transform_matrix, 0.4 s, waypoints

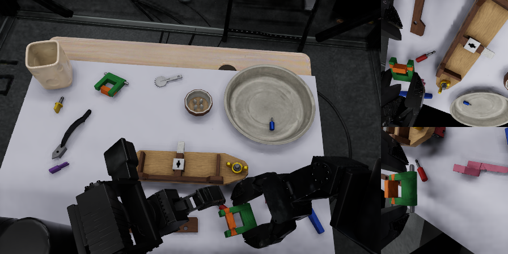R 250 -78 91, -20 47 -86, -95 -31 5, 55. L 253 4 141, 22 -53 -82, 40 -71 57, 75. Camera 155 21 759, 41 3 -91, 7 -100 0
right matrix: 0.246 -0.949 -0.198 0.250 -0.827 -0.312 0.467 -0.078 -0.504 0.049 -0.862 0.091; gripper: 0.055
left matrix: 0.888 0.404 0.219 0.253 0.456 -0.714 -0.531 0.004 -0.058 0.571 -0.819 0.141; gripper: 0.075

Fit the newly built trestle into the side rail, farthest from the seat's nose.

right matrix: 0.206 -0.935 -0.288 0.314 -0.817 -0.326 0.475 -0.033 -0.539 0.138 -0.831 0.138; gripper: 0.013
left matrix: 0.931 0.154 0.332 0.265 0.332 -0.734 -0.592 0.011 0.153 0.661 -0.735 0.145; gripper: 0.076
